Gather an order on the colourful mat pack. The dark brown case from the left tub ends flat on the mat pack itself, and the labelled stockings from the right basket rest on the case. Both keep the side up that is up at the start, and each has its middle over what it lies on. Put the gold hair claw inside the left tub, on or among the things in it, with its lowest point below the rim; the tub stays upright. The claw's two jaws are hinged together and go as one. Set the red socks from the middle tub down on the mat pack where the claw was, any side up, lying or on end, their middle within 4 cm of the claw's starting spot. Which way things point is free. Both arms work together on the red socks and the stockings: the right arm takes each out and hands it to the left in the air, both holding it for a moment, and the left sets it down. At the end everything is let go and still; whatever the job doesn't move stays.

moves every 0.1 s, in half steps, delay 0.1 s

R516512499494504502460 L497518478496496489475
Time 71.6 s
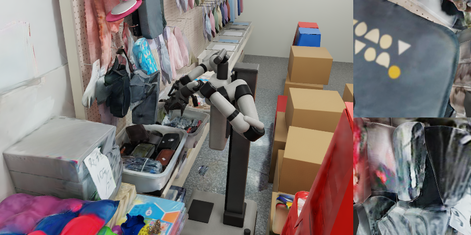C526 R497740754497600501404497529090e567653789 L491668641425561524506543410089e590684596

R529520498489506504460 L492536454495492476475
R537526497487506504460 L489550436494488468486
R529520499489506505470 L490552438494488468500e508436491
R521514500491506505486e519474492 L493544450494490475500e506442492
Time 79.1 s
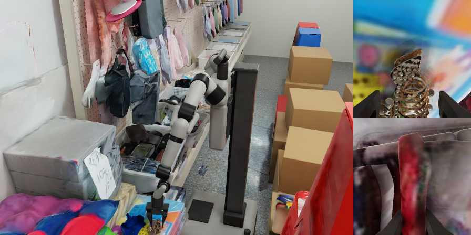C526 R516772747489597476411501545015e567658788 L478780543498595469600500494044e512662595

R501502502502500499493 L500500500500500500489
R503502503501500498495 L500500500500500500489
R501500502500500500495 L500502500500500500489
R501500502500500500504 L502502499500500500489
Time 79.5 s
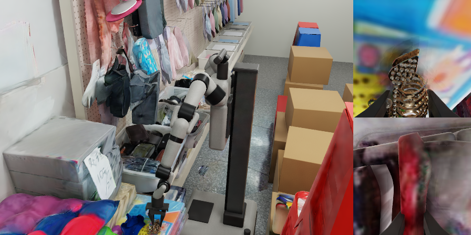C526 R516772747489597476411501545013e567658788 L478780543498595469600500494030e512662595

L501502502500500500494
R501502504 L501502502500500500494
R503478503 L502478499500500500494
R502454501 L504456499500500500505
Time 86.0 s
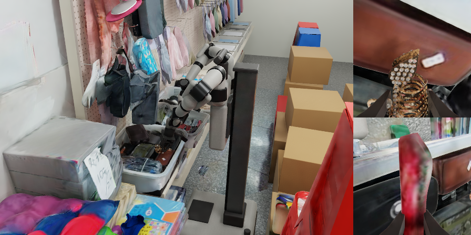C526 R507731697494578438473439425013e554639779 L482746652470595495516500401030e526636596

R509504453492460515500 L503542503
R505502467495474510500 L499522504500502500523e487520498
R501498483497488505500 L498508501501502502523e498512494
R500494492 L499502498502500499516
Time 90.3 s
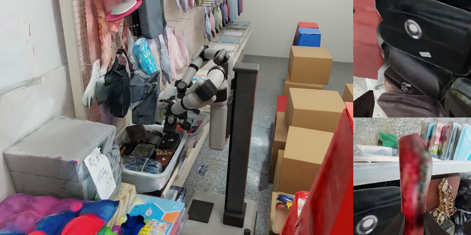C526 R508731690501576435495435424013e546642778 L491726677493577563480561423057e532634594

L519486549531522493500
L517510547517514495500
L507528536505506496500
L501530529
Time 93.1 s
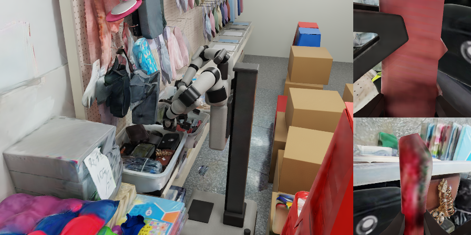C526 R508731690501576435495435424013e546642778 L494729694504565576473574439037e515642598

L505508496
L505508496
L505508496
L505508496
L505508496
L505508496
L503508497
L501506498
L501506496
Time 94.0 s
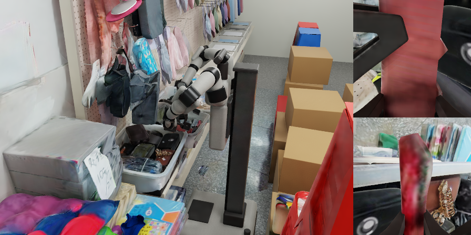C526 R509732690501576435495435424013e546642778 L495730694504564577474575439037e515643598

L501506496
L501506496
L501506496
L501504496
L501504496
L499504498
L499504498
L501504496
R498500501500502500529 L499504496
R498500501500500500529 L499504498
R500502500500500500520
R507504502 L493494504
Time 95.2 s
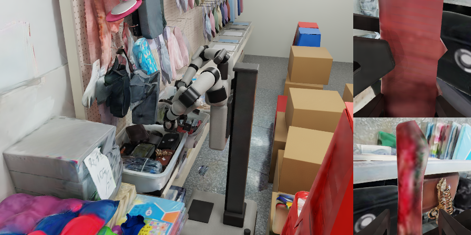C526 R508731690500576435495435424040e546642778 L495731693505565576475575438037e515643598

R507504502 L493492504
R507504502 L494494502
R507506502 L494494502
R508486525 L495494504
R508466546501502496500 L495494504
R503470545 L495494504
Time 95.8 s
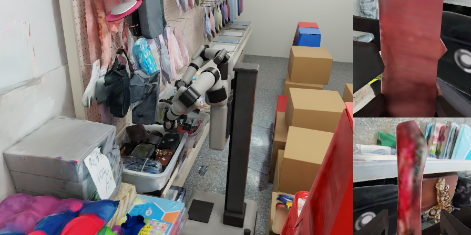C526 R508729693501576435495435424041e548640778 L495731693505565576475574438037e515643598

R501490552503512497500 L490496480495500504500
R507506565506518494500 L487500458491500505500
R510510581508522491500 L482502441489498504500
R514510552506514492500 L486500460492498502500
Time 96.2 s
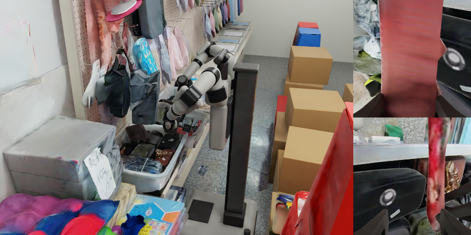C526 R507725703496577437489437423041e557636779 L495732688505568573474572435037e517642597

R512514553506514492500 L487498456492498502500
R515516562508518491500 L486500441489500504500
R516520579510522491500 L480502422487498504500
R512518559508516491500 L482498447491498505500
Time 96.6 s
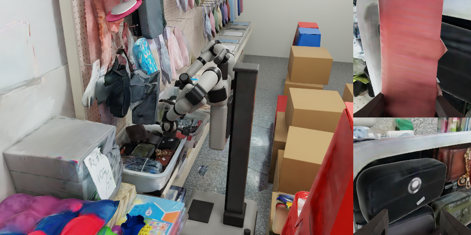C526 R507727714491580440479440423041e564634780 L493734678504574567474566429037e523639595

R513516557508516491500 L487496450490498503500
R520518565510518491500 L488498439488498502500
R520520580512522490500 L482500422487496504500
R516518558508516491500 L486498446491498505500
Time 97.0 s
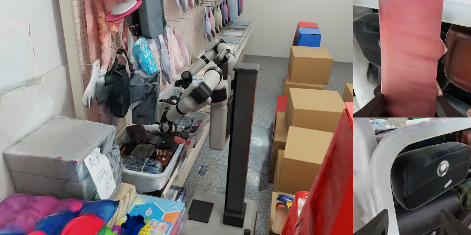C526 R508728726487583446469445423041e570632780 L491735665502580560474559424037e528636594

R519516555506516492500 L489496449490498503500
R523518562508518491500 L490496440488498502500
R524520578512524490500 L485498423486498502500
R519514557508516491500 L488496447492498500500
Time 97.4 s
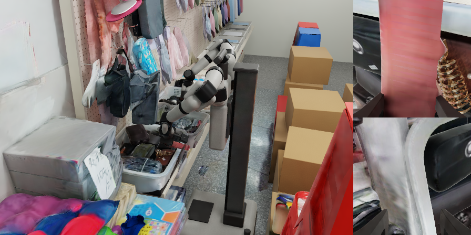C526 R509730738483586452458450424041e576632779 L489736653501585553474551418037e533635593

R523514554506516492500 L489496449492498500500
R525516561508518491500 L488494441488498502500
R527518575510524491500 L483496424484496503500
R523514554506516494500 L486494448490498503500
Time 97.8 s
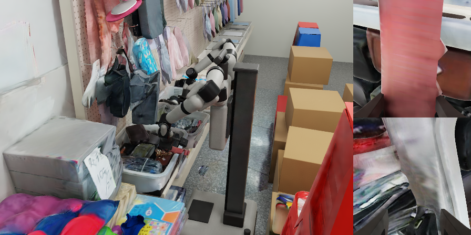C526 R510731750480589459448455427041e581631779 L488737641501589545475544414037e536634592

R525514553506516494500 L487494450492498502500
R528516563508518493500 L486494441490498501500
R532516578510524491500 L483496424484496503500
R527514553506518492500 L485494450490498503500
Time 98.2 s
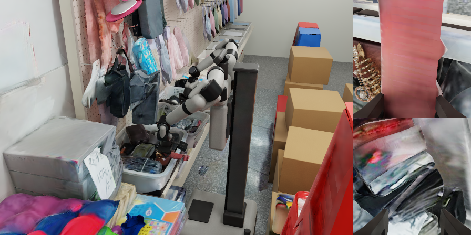C526 R512732761477591466440459432041e585631778 L487738628501593537477536410037e538633592

R525514549505516494500 L485494452490498501500
R528514558506518494500 L482498443488498502500
R533516574508524491500 L480500429486498502500
R529516554506518492500 L487498452492498500500
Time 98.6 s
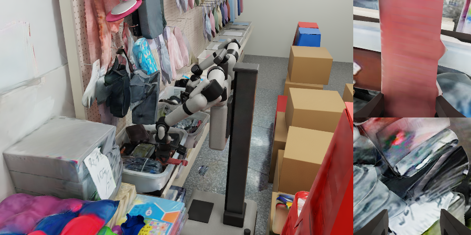C526 R514733773475593473431463437041e588631777 L485739616500596527478527406037e539633592

R526514551506518494500 L488502454489498499500
R529516560506520494500 L487508443487498500500
R533518574508524491500 L485510429484498501500
R529516554506518492500 L487506456490500501500
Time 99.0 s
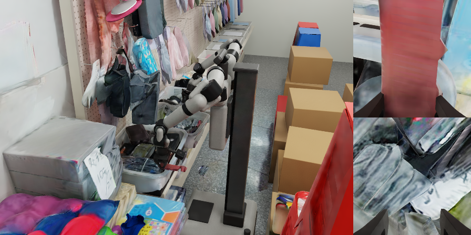C526 R517733784473594481424467444041e591631777 L483741603500598518480517404037e538633592

R527516548506516494500 L483508459492500500500
R529516560506520494500 L480514448488500502500
R533518574508524493500 L480518433484498501500
R528516552506518492500 L483514459490500501500
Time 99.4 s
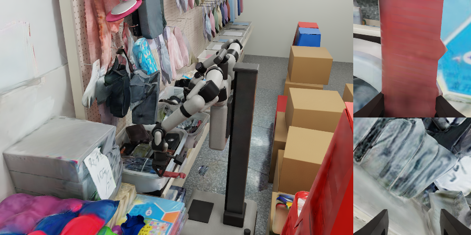C526 R520735796473596489417471452041e591632777 L482743591501600508481508402037e535635592

R525514549505518494500 L478516461490500503500
R526514559506520494500 L473520452487500504500
R533516574508524493500 L474526437482500503500
R527514548506518494500 L481520458489502504500
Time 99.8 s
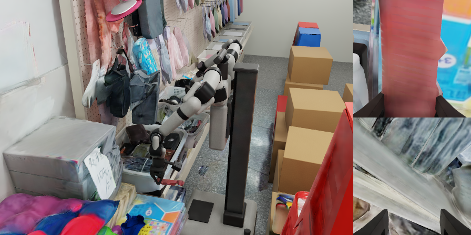C526 R523736808473596497411474462041e591632777 L480747580501600498482499402037e530637592

R527516548506518494500 L478522461489502504500e482520495
R530518558506520494500 L473526452485502505500e475524495
R535520573508524493500 L483536436480500504500
R527518548506516494500 L508534450487498498500
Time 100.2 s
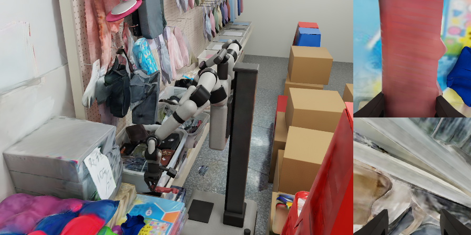C526 R526737820474596506407477473041e590633778 L474752570497599488481488403037e525640592

R523520541506514494500 L488530455486500502500
R527522553506518494500 L474536458483504507500
R533524565508524493500 L472540444479504506500
R528520544506518494500e495512512 L483530464487502504500
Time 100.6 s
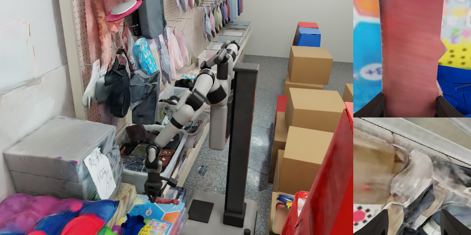C526 R530738831477596514404479483041e588634780 L474759559497597476482476405037e520646593

R527522540506516494500e495514512 L477530465487502506500
R536528550508518491500 L473538458483502507500
R555536565509524489500 L475546445480502508500
R540526542506518492500 L482534470489502504500
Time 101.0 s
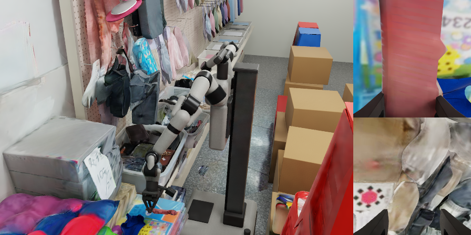C526 R533740842480595524402481494041e586636782 L471765548494593464482464409037e515652594

R526524536505516494500 L487538485495502504500
R527526548507520496500 L484544490
R538532564511524495500 L486554490497502503500
R543534560511524495500 L494550500
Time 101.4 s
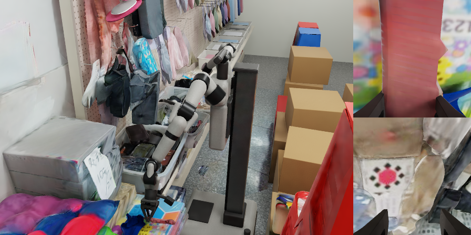C526 R538743853485594532402483506041e582639783 L470773543492591459483458411037e511660595

R538534557511522495500 L490540507
R535532554509522495500 L489530505
R524526530505514496500 L490516503
R514518504 L492508507503500503518
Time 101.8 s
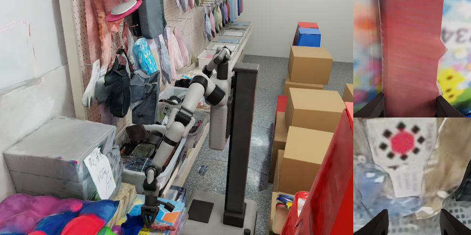C526 R544747866493591542403483519041e577644786 L470779542493590457482457412037e508667597

R506512494 L491504511505500503518
R504510493 L491504511505500503512
R506510494 L491504513
R506510494 L490504514
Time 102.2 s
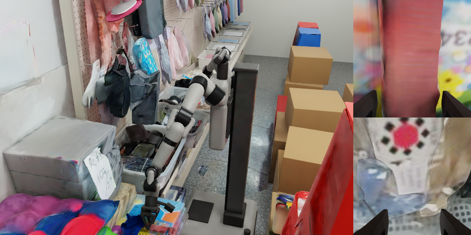C526 R545747867493590543404483520041e576645786 L470780541493590457482457412052e508667597

R506510494 L490504514
R506510494 L491486517
R506510494 L492470521
R505508494 L492470521
R503506497 L490466507
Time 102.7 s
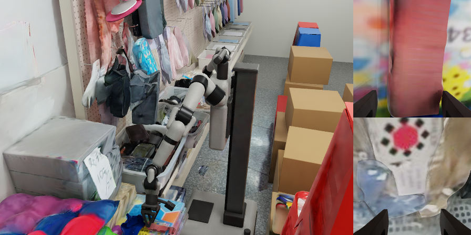C526 R545747866493590542404483521041e576645786 L470778544492591459481459411052e509665596

R503504497 L496470507
R503504497 L495474512
R504504499 L493476511
R504504499 L492480509
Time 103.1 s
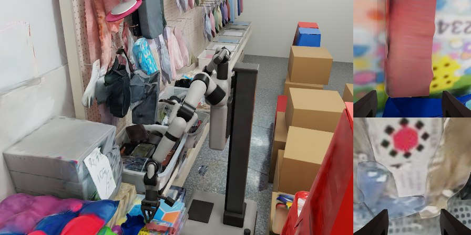C526 R545748866493590542404483521041e576645786 L470773545492591459481458411052e511660595

R504502499 L494482508
L494484508
L494484508
R504502499 L496484507
